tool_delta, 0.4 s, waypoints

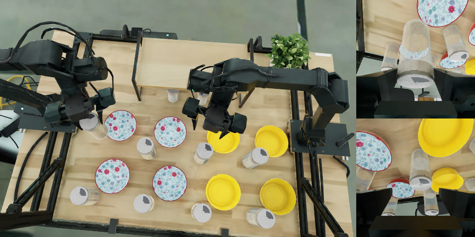R 106 749 214, -18 87 -47, 94 1 -34, 80. L -248 709 225, 17 84 -52, 95 0 31, 56. Camera 926, 2 95 32, 100 -2 0

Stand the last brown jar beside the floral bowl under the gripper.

R505499497502500504501 L517463551527500542460
